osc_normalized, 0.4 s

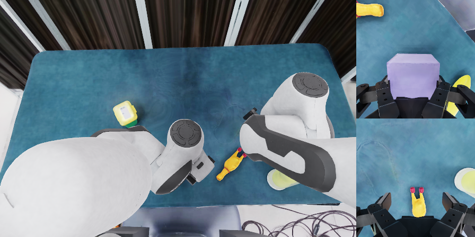R 383 -232 136, 0 0 -100, -75 -66 0, 85. L 296 13 67, -1 0 -100, -72 70 1, 60. Camera 135 20 860, 39 2 -92, 3 -100 -1

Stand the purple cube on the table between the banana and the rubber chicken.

[0.001, 0.002, -0.001, 0.000, 0.000, 0.000, -1.00, 0.000, -0.002, -0.036, 0.000, 0.000, 0.000, 0.53]
